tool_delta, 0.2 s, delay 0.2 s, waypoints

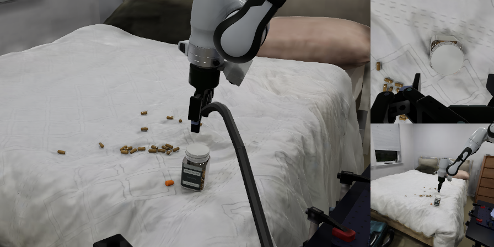R 37 501 1179, -7 99 10, -29 8 -95, 88. Camera 687, 0 39 92, 100 0 0

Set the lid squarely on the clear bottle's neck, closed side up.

done
